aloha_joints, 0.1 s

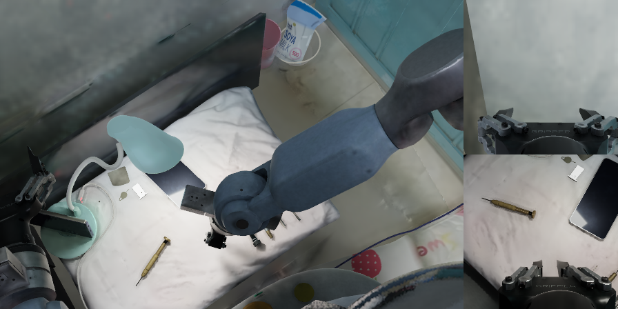R joints -11 63 -76 86 89 -34 35, 324 -29 126, 13 15 -98, 68 -73 -3, 23. L joints 73 -80 -31 -115 -8 25 5, 535 208 462, 95 -14 -29, -15 -99 -2, 104. Camera 127 49 1284, 26 -17 -95, -54 -84 0
[1.270, -1.397, -0.543, -2.005, -0.131, 0.437, 0.091, 1.00, -0.198, 1.100, -1.328, 1.504, 1.555, -0.598, 0.616, 0.22]

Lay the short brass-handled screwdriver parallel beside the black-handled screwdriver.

[1.270, -1.397, -0.543, -2.005, -0.131, 0.437, 0.091, 1.00, -0.066, 1.223, -1.516, 1.465, 1.303, -0.644, 0.409, 0.19]
